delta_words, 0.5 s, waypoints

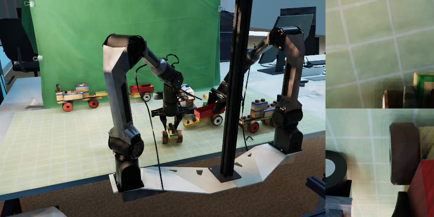R 220 422 1090, -52 84 -17, 36 3 -93, 52. L 30 439 943, 0 96 26, 99 -4 12, 31. Camera 499, 0 36 93, 100 0 0

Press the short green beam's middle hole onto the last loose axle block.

R right 3 down 7 near 4 tipnear 1 close 12 L left 1 down 1 near 2 tipaway 0 close 12
